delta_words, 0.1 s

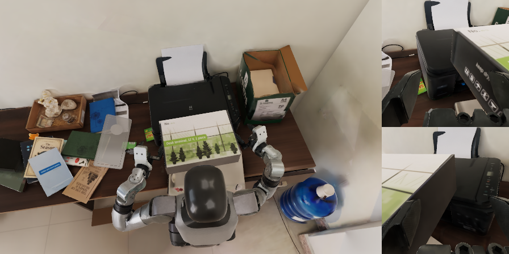R 204 806 473, -56 18 81, 83 10 55, 76. L -167 810 406, 22 19 96, 98 -6 -21, 77. Camera 1066, -1 86 52, 100 1 0

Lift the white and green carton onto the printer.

R left 47 up 11 away 15 tipaway 1 ccw 8 tipleft 2 open 5 L right 15 up 13 away 28 tipaway 1 cw 7 tipright 2 open 4
